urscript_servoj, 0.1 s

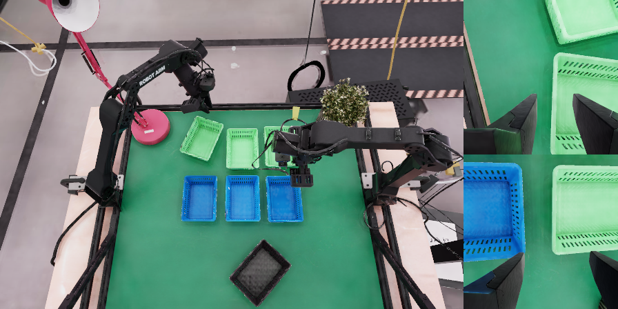R joints -9 90 76 -68 10 -10, 80 -167 144, 19 11 -98, 98 0 19, 49. L joints 53 133 120 -78 32 67, 302 115 110, -34 -44 -83, -93 29 23, 26. Camera -265 2 1005, 40 3 -92, 0 -100 -3
servoj([-0.1584, 1.5665, 1.3219, -1.1878, 0.1761, -0.1786]) # right
rq_move(96) # right
servoj([0.9326, 2.3272, 2.0915, -1.3601, 0.5621, 1.1753]) # left
rq_move(171) # left

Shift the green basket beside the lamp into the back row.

rq_move(94) # right
servoj([0.9426, 2.3367, 2.1077, -1.3810, 0.5615, 1.2045]) # left
rq_move(167) # left
